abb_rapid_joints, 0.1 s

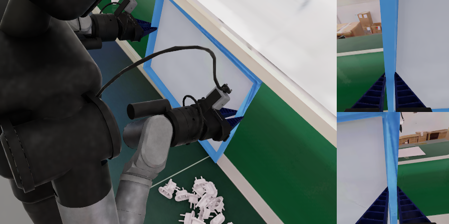R joints -4 -20 37 -131 39 61 -34, 437 -135 236, 96 -2 -27, -5 -99 -10, 18. L joints -14 84 -52 -120 -45 48 -28, 453 350 216, 96 -2 -27, -5 -99 -10, 18. Camera -44 -566 955, 34 56 -75, 85 -52 0
T_ROB_R: MoveAbsJ [-3.7,-20.4,36.9,-131.1,38.9,60.8,-33.6], vmax, fine, tool0;
T_ROB_R: g_MoveTo 17.6;
T_ROB_L: MoveAbsJ [-13.7,83.7,-52.2,-120.0,-45.4,48.1,-27.6], vmax, fine, tool0;
T_ROB_L: g_MoveTo 17.8;

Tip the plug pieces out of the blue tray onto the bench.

T_ROB_R: MoveAbsJ [-7.2,-18.8,36.8,-130.6,34.5,64.8,-37.1], vmax, fine, tool0;
T_ROB_R: g_MoveTo 0.0;
T_ROB_L: MoveAbsJ [-13.7,86.9,-52.1,-121.1,-41.2,47.1,-27.0], vmax, fine, tool0;
T_ROB_L: g_MoveTo 0.0;
